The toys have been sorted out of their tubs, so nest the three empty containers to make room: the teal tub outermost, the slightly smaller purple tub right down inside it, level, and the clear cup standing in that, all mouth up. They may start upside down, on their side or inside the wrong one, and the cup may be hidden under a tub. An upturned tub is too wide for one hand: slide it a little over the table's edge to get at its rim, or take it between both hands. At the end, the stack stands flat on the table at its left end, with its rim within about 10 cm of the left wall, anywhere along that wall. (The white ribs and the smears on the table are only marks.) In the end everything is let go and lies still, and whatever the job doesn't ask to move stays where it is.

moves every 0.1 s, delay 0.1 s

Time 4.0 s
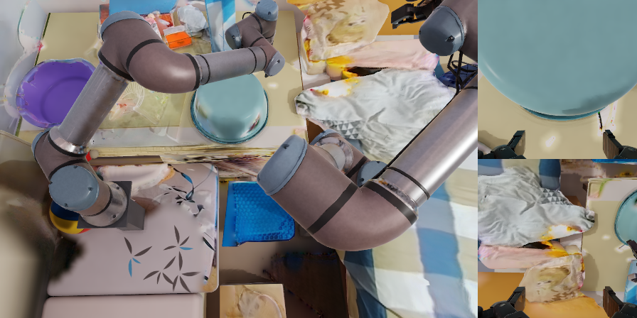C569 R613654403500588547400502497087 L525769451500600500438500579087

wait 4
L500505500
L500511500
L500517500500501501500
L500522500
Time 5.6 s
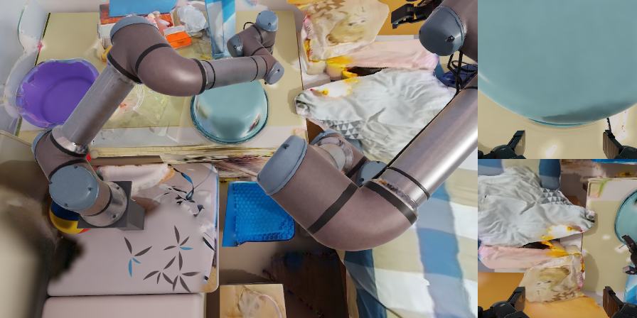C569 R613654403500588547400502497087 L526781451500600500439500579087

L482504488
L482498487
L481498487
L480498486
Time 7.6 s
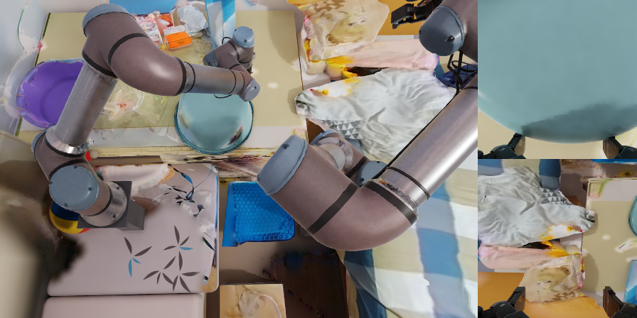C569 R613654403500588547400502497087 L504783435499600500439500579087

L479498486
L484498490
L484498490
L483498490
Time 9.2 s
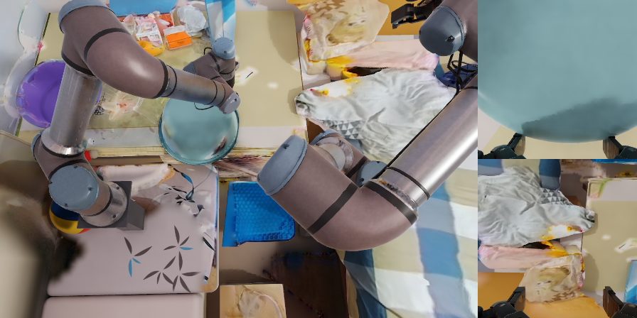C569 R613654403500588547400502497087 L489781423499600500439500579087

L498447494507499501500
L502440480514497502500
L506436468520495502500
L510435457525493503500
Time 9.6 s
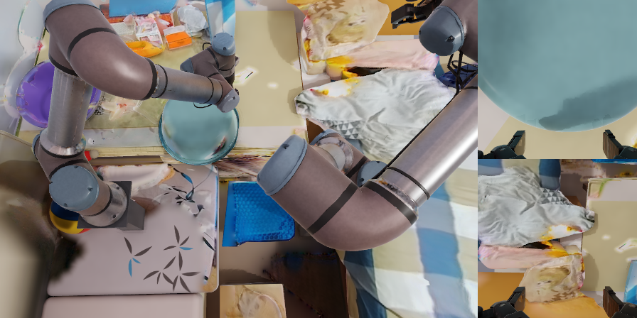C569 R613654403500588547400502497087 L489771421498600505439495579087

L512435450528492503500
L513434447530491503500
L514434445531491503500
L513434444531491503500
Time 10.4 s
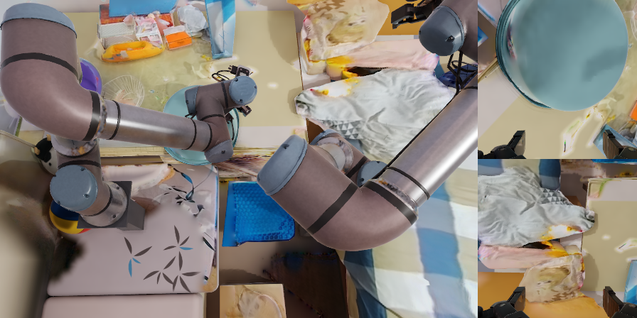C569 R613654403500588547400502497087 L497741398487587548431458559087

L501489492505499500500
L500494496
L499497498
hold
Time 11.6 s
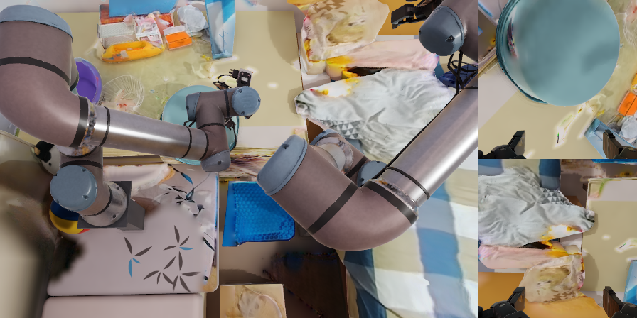C569 R613654403500588547400502497087 L497738394486584553431454555087

L501558462503498517500
L497577448506498524500
L491592436511499529500
L481601428516500533500
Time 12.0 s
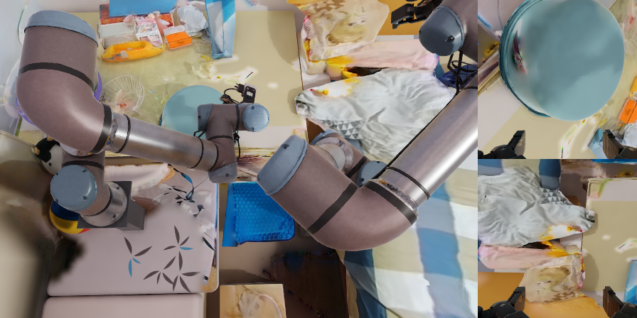C569 R613654403500588547400502497087 L498750387475581554436445554087

L483579443515501527500
L474579442520503528500
L467576443525506529500
L458576441532510530500
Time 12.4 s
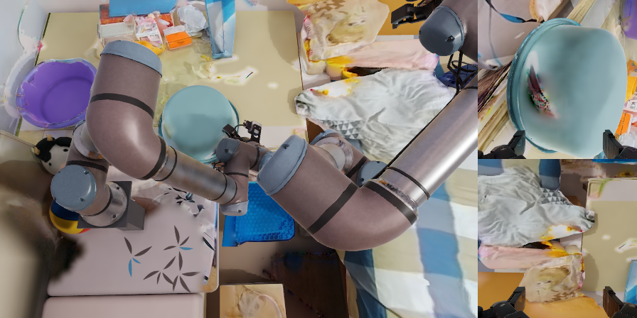C569 R613654403500588547400502497087 L494771371457565562453425546087

L452572443538514531500
L450563449542519529500
L452552458543523526500
L457541466542526522500
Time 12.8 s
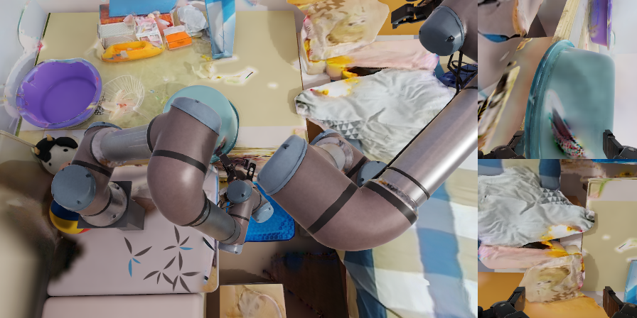C569 R613654403500588547400502497087 L484789357450533580479406526087

L464531474539527518500
L471522480534526514500
L479516486528523511500
L486510490520518508500
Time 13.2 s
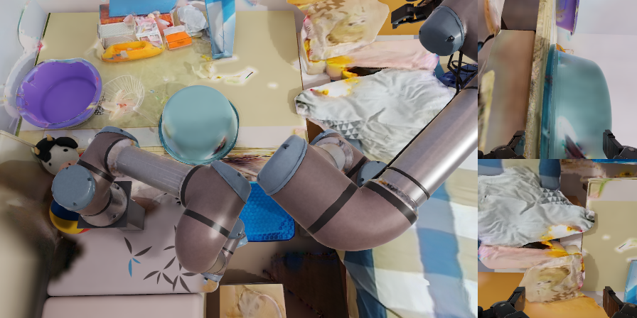C569 R613654403500588547400502497087 L474797349466497594499400497087

L492506494513512505500
L496503497508507503500
L498502498504504501500
L499501499502502501500
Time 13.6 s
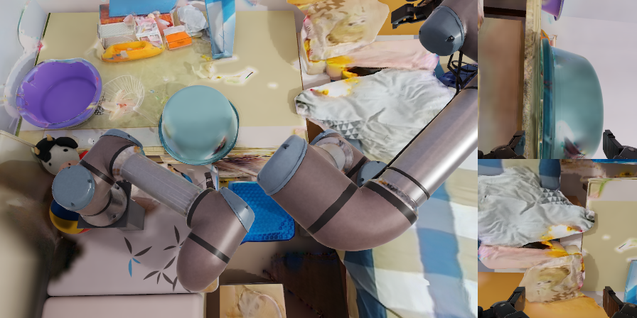C569 R613654403500588547400502497087 L472799348478483596504401483087

hold
hold
hold
hold
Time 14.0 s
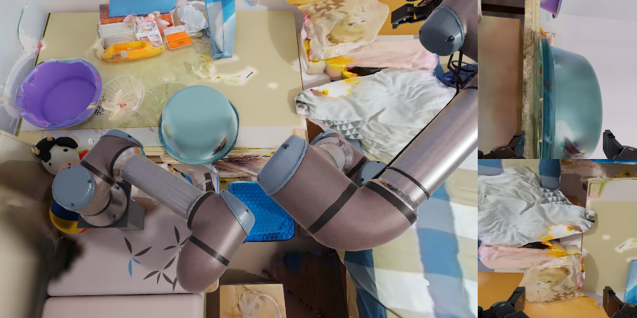C569 R613654403500588547400502497087 L472799347479481596504402482087

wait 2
L499499506
L498498512
L497497517
L497496521
L497495522
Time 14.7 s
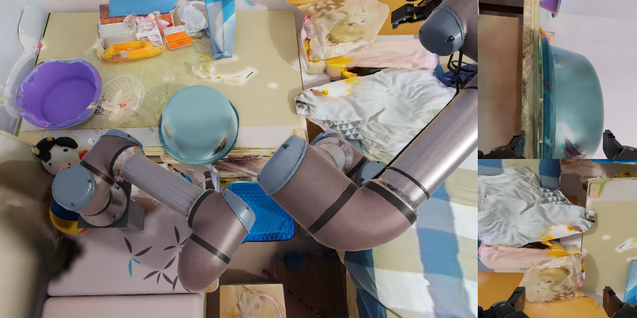C569 R613654403500588547400502497087 L471799350479481596505402482087

L497495523500501499500
L497495522
L497495523
L496495523
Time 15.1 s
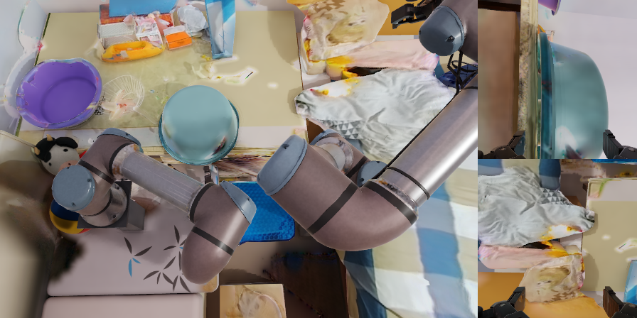C569 R613654403500588547400502497087 L470798355480481596504402482087

L496495523
L496495524
L496495524
L496495524
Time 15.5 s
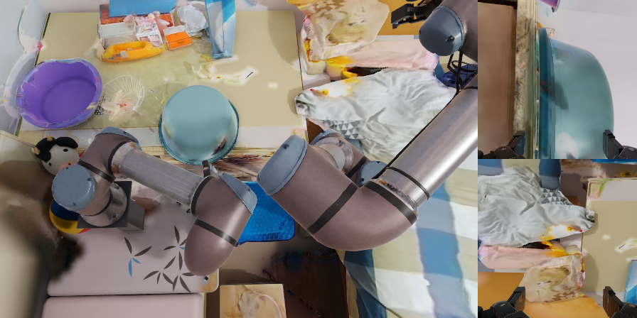C569 R613654403500588547400502497087 L469797360480481596504402482087

L497495520
L497496517
L498496514
L499487509502500500500
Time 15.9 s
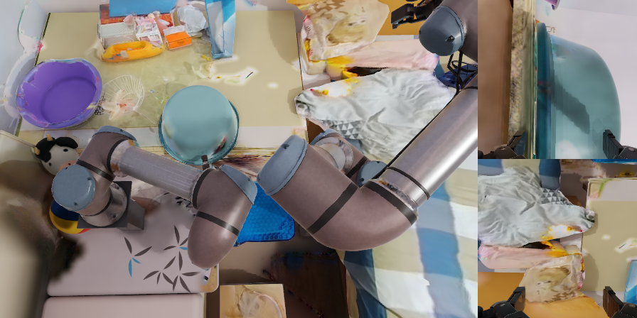C569 R613654403500588547400502497087 L468796365480481596504402482087

L500478505504500501500
L500466501508500502500
L501457498513500502500
L501447496518500503500
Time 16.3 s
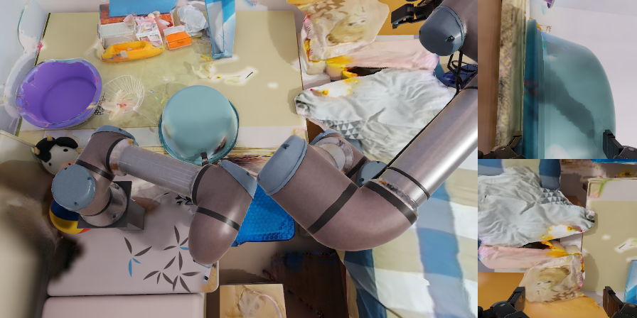C569 R613654403500588547400502497087 L468792367481478596505402479087

L501440495522500503500
L501435496525500504500
L501433498527500504500
L501433501528500505500
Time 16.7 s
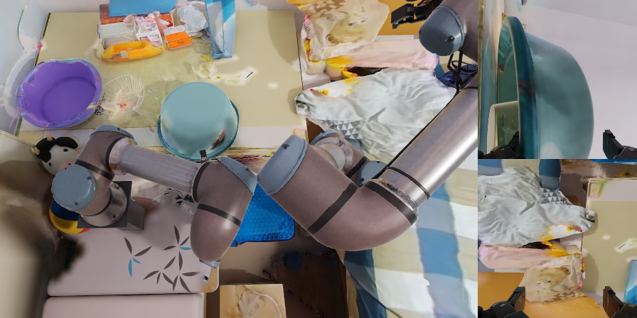C569 R613654403500588547400502497087 L468776366481459590509409460087

L501434503528500505500
L501439505526500505500
L500444507524501504500
L500456506520501503500
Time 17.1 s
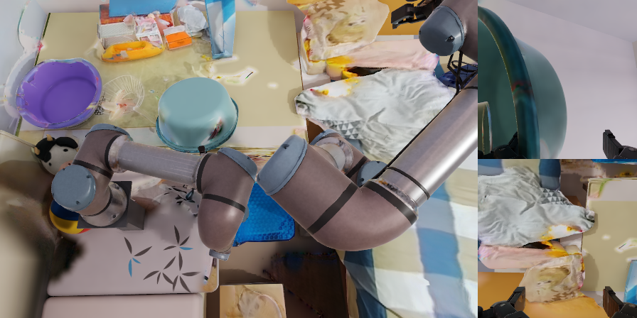C569 R613654403500588547400502497087 L468763367483442580512419443087

L500467506515501503500
L500479504510500502500
L500487502506500501500
L500493501503500501500
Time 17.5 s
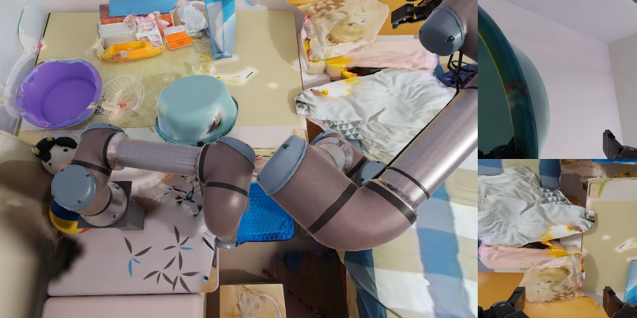C569 R613654403500588547400502497087 L467754368486431571514428433088

L500496500
hold
hold
hold
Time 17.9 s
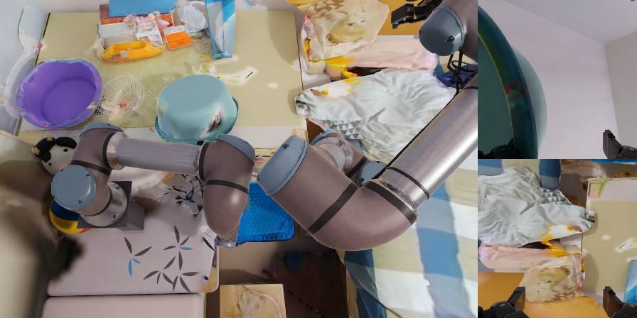C569 R613654403500588547400502497087 L468753368486430570515429431088

hold
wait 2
L500501500500500500460
L500501500500500500460
L500501500500500500460
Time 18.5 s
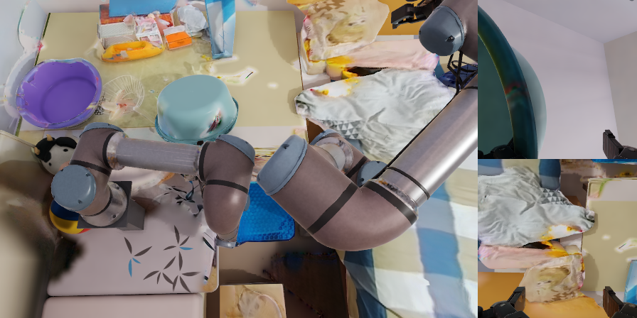C569 R613654403500588547400502497087 L467753368486430570515429431087

hold
L500500500500500499460
L500500500500500499460
L500500500500500500460
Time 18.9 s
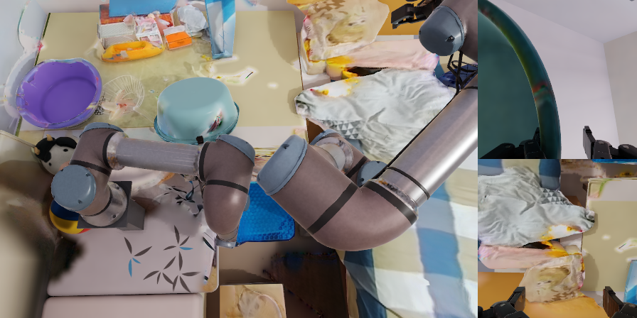C569 R613654403500588547400502497087 L467753368486430570515429431047

L500500501500500500460
L500500500500500500467
L500500501500500500480
L500500500500500500480
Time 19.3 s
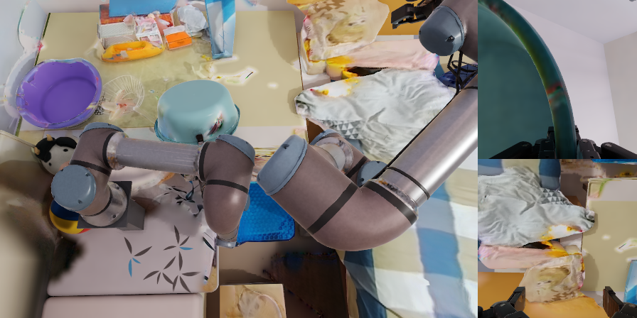C569 R613654403500588547400502497087 L467753368486430570515429431020

L500500500500500500480
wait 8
L500490505
L499481511
L498471516
L497464519
L495451526
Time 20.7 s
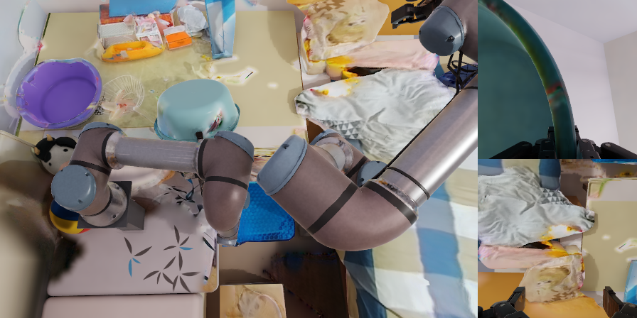C569 R613654403500588547400502497087 L467748371486430570515429431019

L494440531
L486433536497496499490
L479430538493491498490
L470433538488486497490
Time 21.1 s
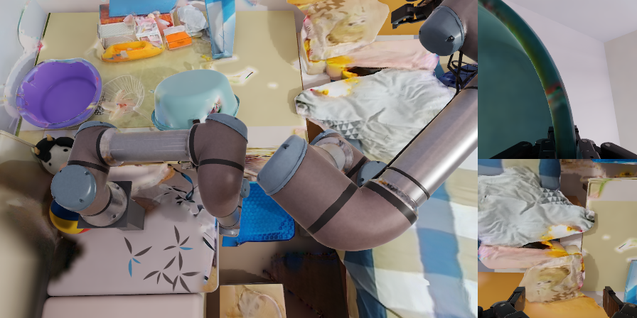C569 R613654403500588547400502497087 L465737377485430570515429432019

L462436536485481496490
L457439535482478494490
L454442534481477493490
L453443533481476491490
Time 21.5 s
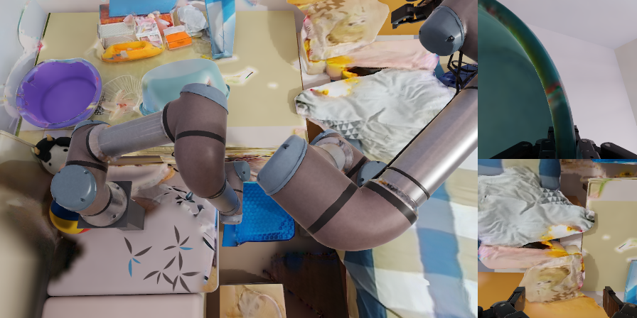C569 R613654403500588547400502497087 L456719387471440575522420445019

L452444533481476490490
L451444532481476489490
L450444532480477488490
L448443530479481486490
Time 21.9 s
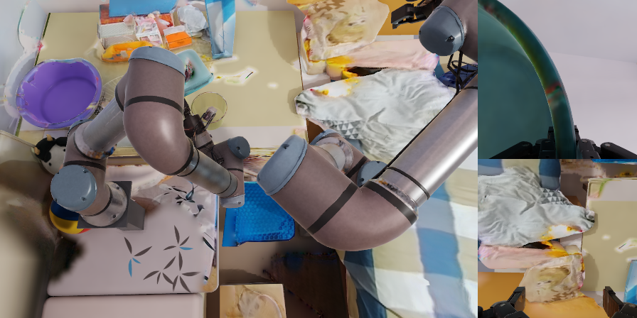C569 R613654403500588547400502497087 L445706394451456575524410463019

L446443529477484484490
L444443528477488482490
L443443527476490481490
L442443526476492480490
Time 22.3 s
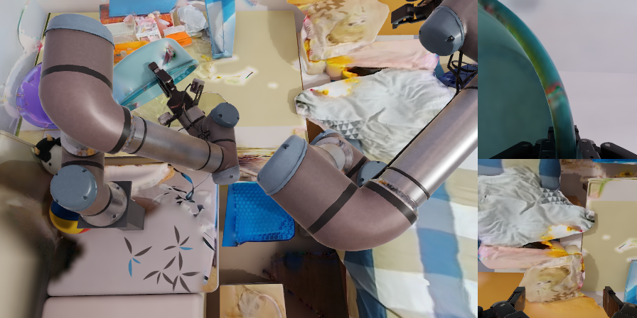C569 R613654403500588547400502497087 L432692401436478574515403483019

L442443525476493479490
L442443524476494478490
L442443524477495478490
L443442524477495477490
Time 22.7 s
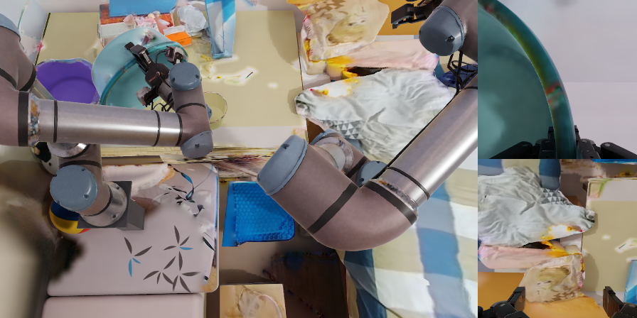C569 R613654403500588547400502497087 L420680405430501572500400501019

L443442524478495477490
L444441524478495477490
L444441524478495477490
L444440524479495476490
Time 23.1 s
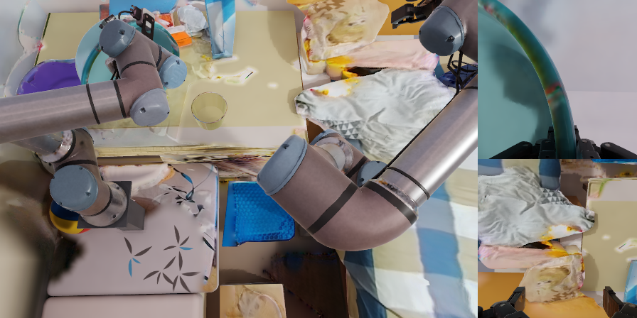C569 R613654403500588547400502497087 L406667411429527565480404519019

L444440524479494476490
L444440524479494475490
L444440524480494475490
L445440524480495475490
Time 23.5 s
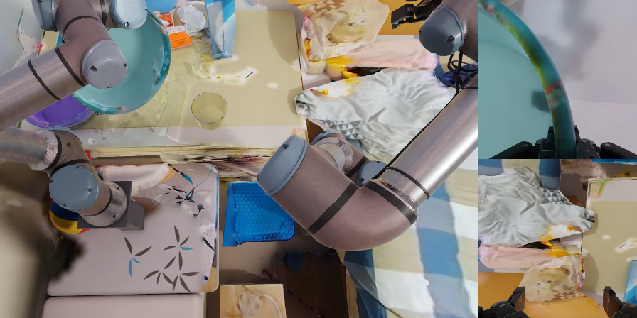C569 R613654403500588547400502497087 L391652417435555552458417535019

L445439524481495475490
L446440524481495475490
L446440524481495474490
L446440524482495474490
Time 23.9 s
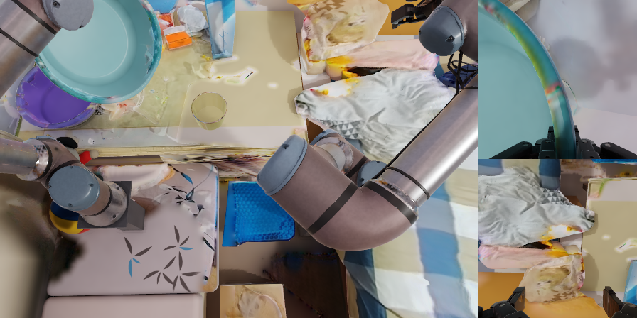C569 R613654403500588547400502497087 L378638422447575538440434545019

L446440524482495474490
L459455519487496480490
L471469513491497486490
L483483507495498492490
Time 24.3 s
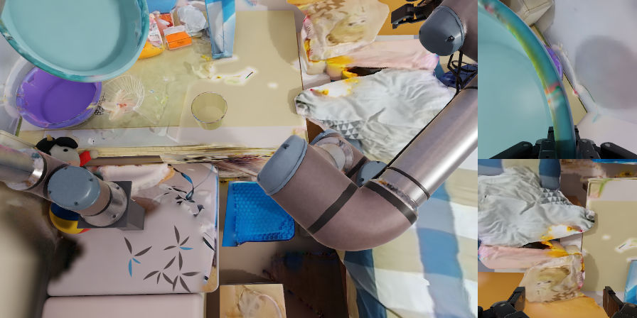C569 R613654403500588547400502497087 L367626426460588527428452549019

L491491504498499496490
L496496502
L498498501
hold
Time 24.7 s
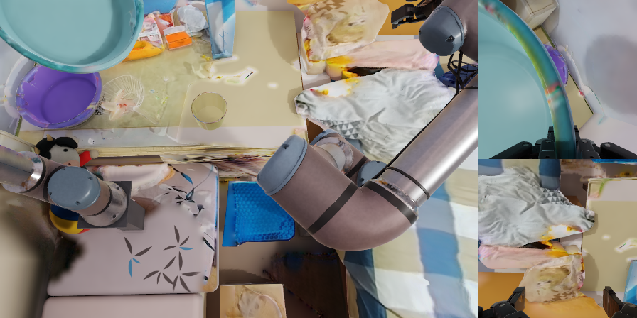C569 R613654403500588547400502497087 L364623427464590524425457550019

hold
hold
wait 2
L503507505499500499490
L509526520496501498490
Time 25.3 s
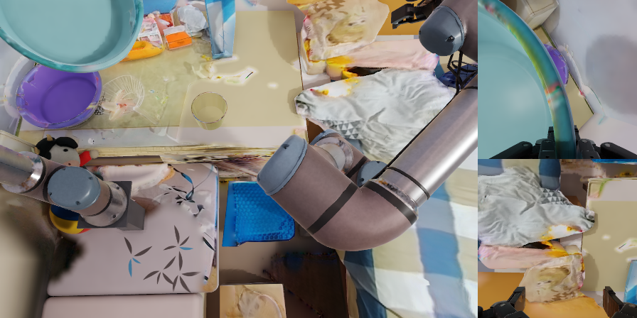C569 R613654403500588547400502497087 L364623427465590524425457550019

L518555541492503495490
L526594565487504492490
L522584557489504492490
L525617570485505489490
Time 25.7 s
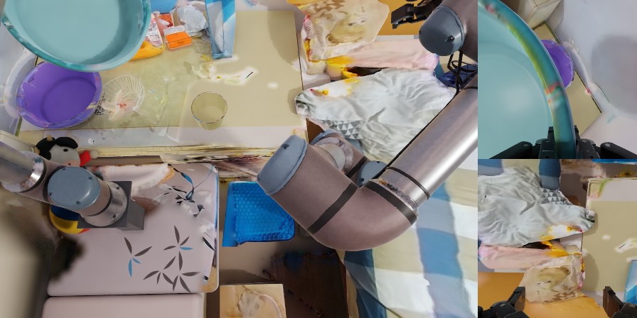C569 R613654403500588547400502497087 L368637438469593518424464554019

L518592552489503492490
L520628563485504488490
L514601547489503491490
L515641555485504487490
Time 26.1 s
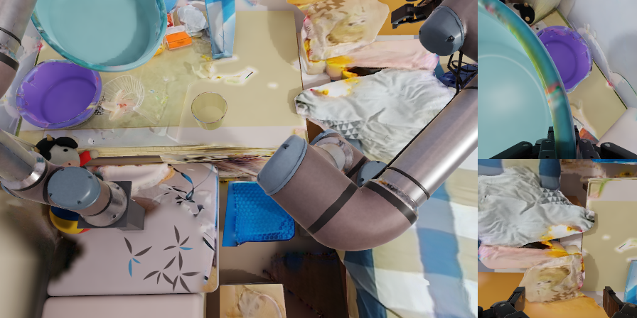C569 R613654403500588547400502497087 L372663452478597509423477560019

L511611541489504489490
L510651544486504485490
L507619532489503488490
L505655530487504484490
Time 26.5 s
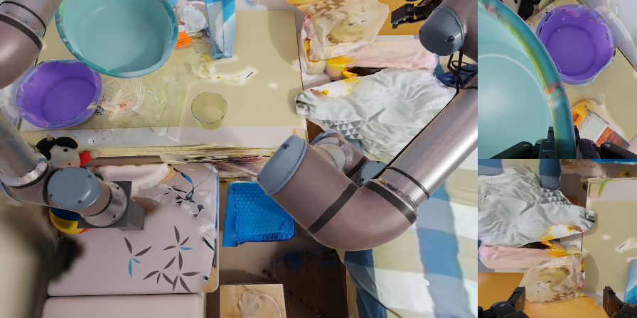C569 R613654403500588547400502497087 L375694463489599500424491564019

L503621520490503487490
L501652515488503484490
L500617508491502487490
L498642501490502484490
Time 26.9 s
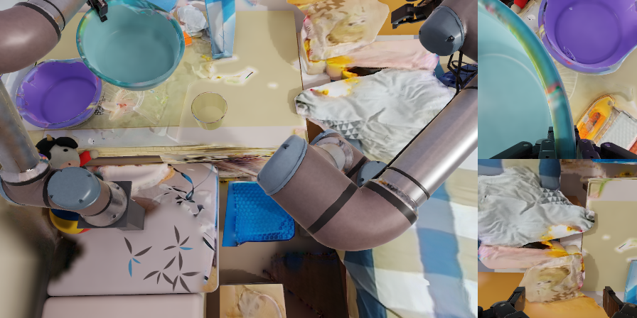C569 R613654403500588547400502497087 L375722468499600492425504566019

L498607498492502488490
L497625491492502485490
L497628484492502484490
L497603485494501487490
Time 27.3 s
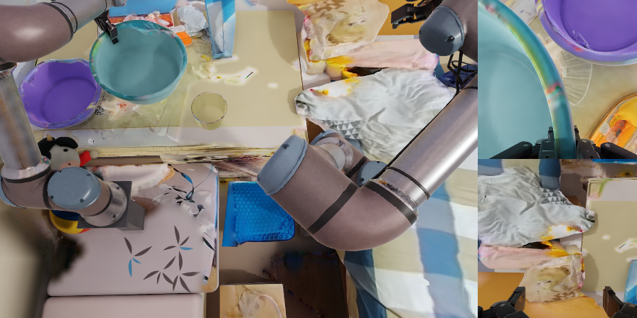C569 R613654403500588547400502497087 L375751468511598486427517566019

L497596482494501488490
L498573484496500491490
L499551488497500493490
L499532492498500496490
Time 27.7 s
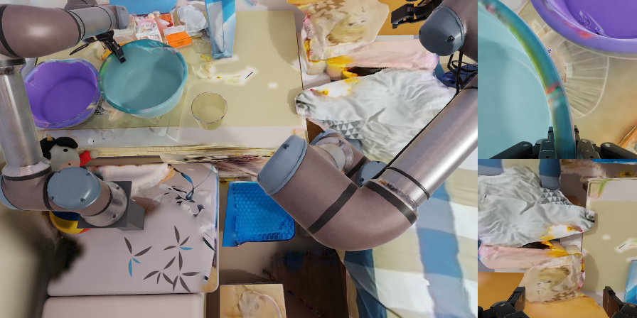C569 R613654403500588547400502497087 L375776464521596481430528566019

L499517495
L499509497
L499505498
L500503499
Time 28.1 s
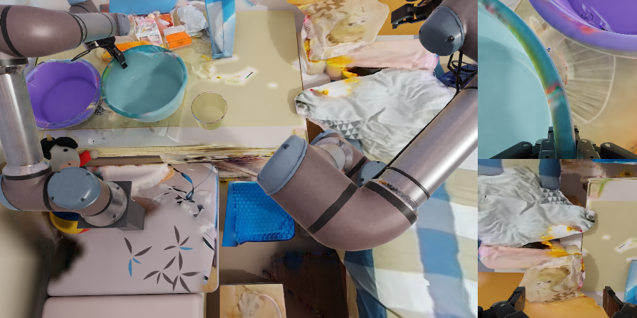C569 R613654403500588547400502497087 L375780463523595480431530566019

hold
hold
hold
hold
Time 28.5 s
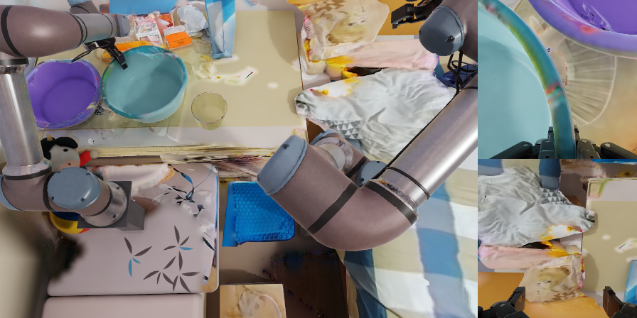C569 R613654403500588547400502497087 L375781463523595480431531566019

L500500500
L500501500
L500502500
L500503500
L500504500
L500504500
L500504500
L500504500
L500504500
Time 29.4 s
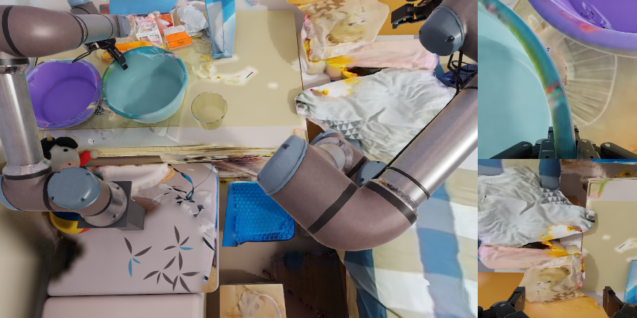C569 R613654403500588547400502497087 L375782463523595480431531566019

L500504500
L500504500
L500504500
L500505500
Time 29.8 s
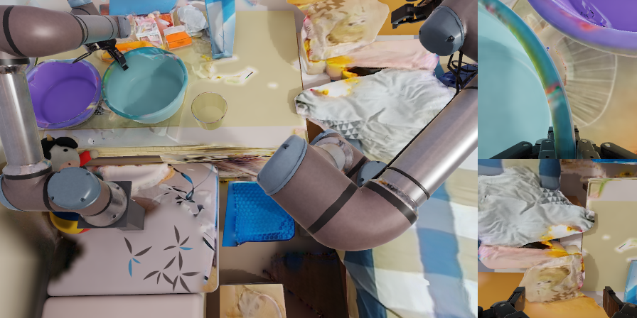C569 R613654403500588547400502497087 L375783463523595480431531566019

L500505500
L500505500
L500504500
L500504500
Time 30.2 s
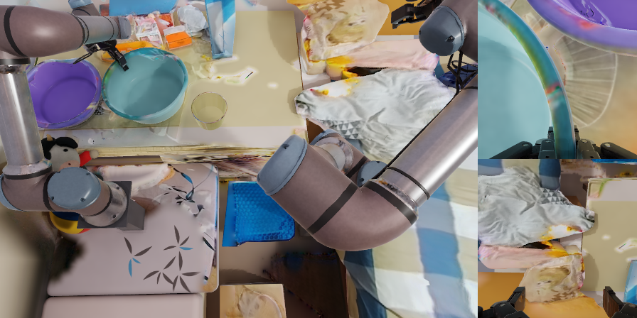C569 R613654403500588547400502497087 L375784463523595480431531566019

L500504500
L500504500
L500504500
L500504500
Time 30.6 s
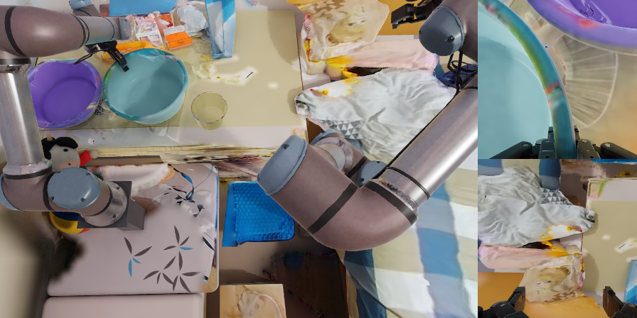C569 R613654403500588547400502497087 L375785463523595480431531566019

L500504500
L500504500
L500504500
L500504500
